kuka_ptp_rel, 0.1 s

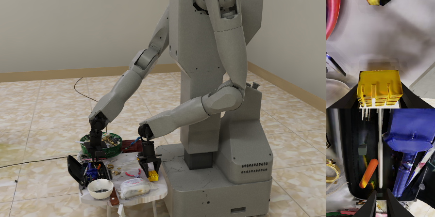R joints -29 -10 64 46 42 -26 51, 526 -31 44, 9 -5 -99, 98 18 8, 13. L joints -13 6 -27 -76 -94 44 70, 269 135 27, -7 35 -94, -98 -21 -1, 45. Torso joints -485. Base. Camera 554 1694 937, -20 -92 -34, -98 21 0

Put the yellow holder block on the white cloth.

R: GRIP(12.0)
L: PTP_REL {A1 0.00, A2 -0.04, A3 -0.25, A4 0.02, A5 0.12, A6 0.00, A7 0.00}
L: GRIP(57.9)
